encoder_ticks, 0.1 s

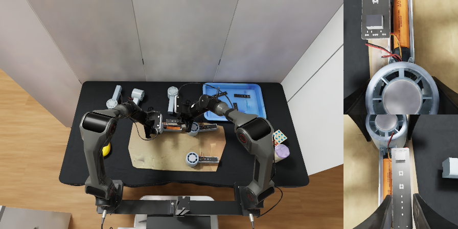R joints 30 118 -78 38 43 -86, 340 -2 78, 1 51 -86, 100 -1 1, 19. L joints -15 117 -60 -50 40 117, 323 109 32, 0 -51 -86, -100 2 -1, 59. Camera -110 30 1013, 46 1 -89, 2 -100 0
2385,3396,1164,2477,2536,1071,19,1879,3381,1367,1476,2506,3384,59

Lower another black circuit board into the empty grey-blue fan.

2398,3403,1159,2467,2532,1090,13,1875,3384,1365,1483,2504,3381,18
